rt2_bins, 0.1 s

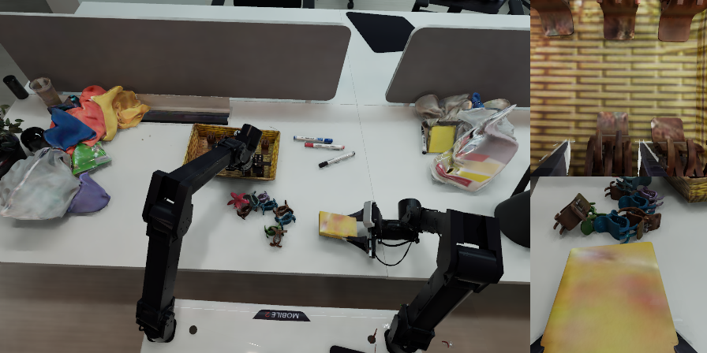R 287 -180 52, 15 93 -33, 99 -17 -2, 60. L 495 126 46, 48 0 -88, -4 -100 -2, 35. Camera -113 45 896, 56 2 -83, 5 -100 1

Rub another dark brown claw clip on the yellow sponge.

0 128 128 128 128 128 128 194 122 126 141 137 128 111 156
